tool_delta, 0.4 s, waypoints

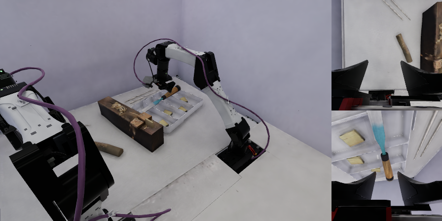R 0 520 909, -9 99 10, -63 -13 77, 62. L -394 418 429, -35 75 56, 74 -15 66, 93. Camera 633, 0 60 80, 100 0 0

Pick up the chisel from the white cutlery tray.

R509496507501487484500
